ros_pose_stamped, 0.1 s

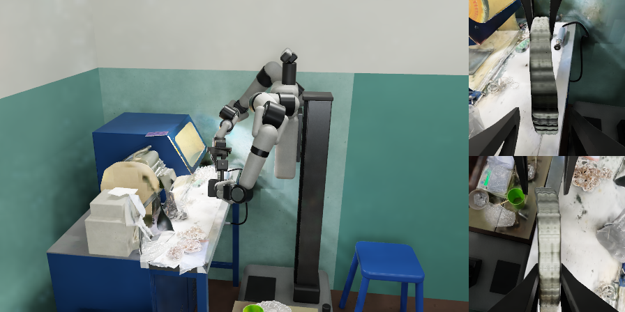R 258 206 186, -6 54 -84, 98 21 6, 17. L 237 301 154, 21 -93 -32, -98 -20 -6, 43. Camera -17 1792 834, 12 -93 -34, -99 -13 0
right_pose: {position: {x: 0.2582, y: 0.2062, z: 0.1862}, orientation: {x: -0.595, y: -0.751, z: -0.202, w: 0.202}}
right_gripper: {position: 0.0168}
left_pose: {position: {x: 0.2367, y: 0.3013, z: 0.1544}, orientation: {x: 0.617, y: -0.527, z: 0.469, w: 0.349}}
left_gripper: {position: 0.0434}

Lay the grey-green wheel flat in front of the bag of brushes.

right_pose: {position: {x: 0.2584, y: 0.2064, z: 0.1870}, orientation: {x: -0.571, y: -0.769, z: -0.210, w: 0.198}}
right_gripper: {position: 0.0000}
left_pose: {position: {x: 0.2317, y: 0.3243, z: 0.1516}, orientation: {x: 0.621, y: -0.527, z: 0.465, w: 0.346}}
left_gripper: {position: 0.0446}
